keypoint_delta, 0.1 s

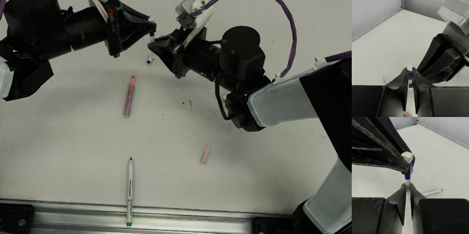R -36 558 433, -81 2 58, 58 3 81, 8. L -48 499 436, 88 7 48, 48 -3 -88, 10. Camera 704, 0 90 44, 100 -1 0

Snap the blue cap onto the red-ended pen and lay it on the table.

R500483500502481503493479490 L501517499493519509502520491
